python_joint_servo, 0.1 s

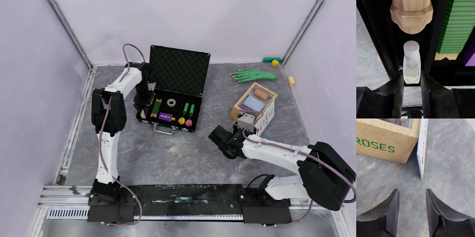R joints 46 79 37 -40 68 65, 242 -263 94, 70 -61 -38, -54 -79 27, 36. L joints -13 134 114 -75 -1 0, 390 213 42, -8 2 -100, -24 -97 -1, 21. Camera -112 15 859, 49 3 -87, 1 -100 -3
right.servo_j([0.799, 1.378, 0.640, -0.699, 1.179, 1.127])
right.gripper.move(0.036)
left.servo_j([-0.234, 2.341, 1.996, -1.302, -0.012, 0.003])
left.gripper.move(0.021)

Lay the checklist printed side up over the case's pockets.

right.servo_j([0.787, 1.454, 0.630, -0.692, 1.290, 1.264])
left.gripper.move(0.000)
